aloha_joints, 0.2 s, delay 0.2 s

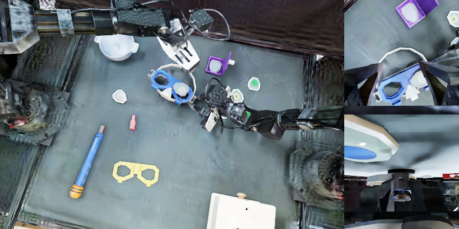R joints -20 20 48 -1 -41 1, 149 -38 30, 29 83 -47, -94 33 0, 26. L joints 29 20 -2 1 53 -22, 238 23 113, 16 -27 -95, -67 -74 10, 60. Camera -101 -10 727, 26 5 -96, 21 -98 1
[0.503, 0.349, -0.034, 0.013, 0.932, -0.385, 0.99, -0.351, 0.348, 0.830, -0.011, -0.710, 0.011, 0.43]

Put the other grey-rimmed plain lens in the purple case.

[0.319, 0.310, 0.065, 0.200, 0.910, -1.015, 1.00, -0.351, 0.348, 0.830, -0.011, -0.710, 0.011, 0.00]
